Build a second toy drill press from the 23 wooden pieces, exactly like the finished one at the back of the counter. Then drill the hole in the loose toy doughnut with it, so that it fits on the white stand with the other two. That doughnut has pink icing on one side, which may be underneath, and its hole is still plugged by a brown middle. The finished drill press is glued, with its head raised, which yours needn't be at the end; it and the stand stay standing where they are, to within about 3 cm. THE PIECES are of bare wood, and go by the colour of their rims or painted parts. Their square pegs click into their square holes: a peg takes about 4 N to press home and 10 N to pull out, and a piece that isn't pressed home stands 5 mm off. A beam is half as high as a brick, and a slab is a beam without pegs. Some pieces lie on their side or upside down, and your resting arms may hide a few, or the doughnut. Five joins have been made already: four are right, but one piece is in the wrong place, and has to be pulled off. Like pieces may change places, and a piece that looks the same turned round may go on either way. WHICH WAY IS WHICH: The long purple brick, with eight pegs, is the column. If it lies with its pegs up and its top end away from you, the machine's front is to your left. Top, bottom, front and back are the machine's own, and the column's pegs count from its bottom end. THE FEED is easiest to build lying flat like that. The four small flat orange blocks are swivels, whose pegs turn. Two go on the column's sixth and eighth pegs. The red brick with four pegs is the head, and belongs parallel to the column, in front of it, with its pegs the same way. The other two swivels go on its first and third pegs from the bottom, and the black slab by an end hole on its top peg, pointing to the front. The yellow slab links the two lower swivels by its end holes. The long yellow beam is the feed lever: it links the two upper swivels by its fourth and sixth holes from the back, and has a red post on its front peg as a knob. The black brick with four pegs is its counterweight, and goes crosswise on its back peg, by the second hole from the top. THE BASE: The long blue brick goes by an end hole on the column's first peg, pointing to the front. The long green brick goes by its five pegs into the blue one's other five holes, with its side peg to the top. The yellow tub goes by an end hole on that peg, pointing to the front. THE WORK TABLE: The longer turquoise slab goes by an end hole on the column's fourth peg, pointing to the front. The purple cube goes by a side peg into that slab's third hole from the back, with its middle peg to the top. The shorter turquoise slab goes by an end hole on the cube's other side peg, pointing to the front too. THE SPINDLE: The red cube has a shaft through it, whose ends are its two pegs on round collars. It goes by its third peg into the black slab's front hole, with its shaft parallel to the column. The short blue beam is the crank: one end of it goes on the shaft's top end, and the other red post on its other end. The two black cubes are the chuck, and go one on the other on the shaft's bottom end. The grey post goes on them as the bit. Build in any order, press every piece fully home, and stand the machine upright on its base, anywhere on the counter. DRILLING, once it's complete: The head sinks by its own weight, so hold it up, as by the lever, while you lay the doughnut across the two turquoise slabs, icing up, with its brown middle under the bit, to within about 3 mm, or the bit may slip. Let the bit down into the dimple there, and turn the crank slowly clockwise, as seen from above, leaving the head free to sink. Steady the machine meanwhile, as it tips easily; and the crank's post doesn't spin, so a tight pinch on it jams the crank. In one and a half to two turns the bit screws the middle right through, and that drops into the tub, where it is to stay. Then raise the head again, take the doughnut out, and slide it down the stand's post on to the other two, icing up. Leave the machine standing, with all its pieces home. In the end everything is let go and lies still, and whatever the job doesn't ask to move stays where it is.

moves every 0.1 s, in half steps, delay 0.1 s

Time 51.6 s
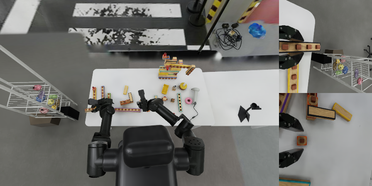C569 R500826351488589544596500527048e570743275 L382823329429570492488499599031e435752253

L503510497
L504514495
L504512495
L505510494
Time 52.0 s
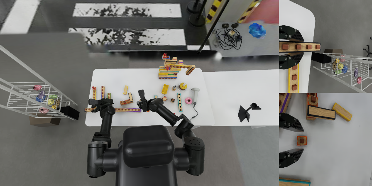C569 R500826351488589544596500527048e570743275 L382824329428569493489499599031e435752253

L505510494497500497490
L506510492e490498502
L505510494e489498501
L505510494
